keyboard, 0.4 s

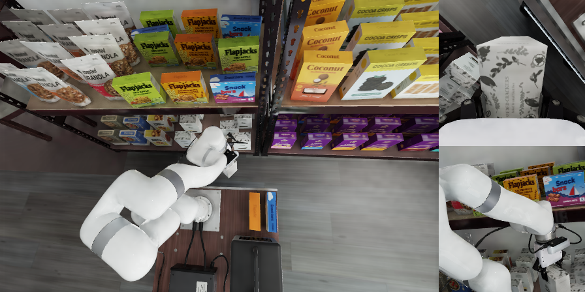R -119 916 253, 0 100 -1, -74 -1 -68, 62. Camera 1346, -14 93 33, 99 15 0

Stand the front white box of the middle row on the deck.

> d26 r56 s76 e16 x6
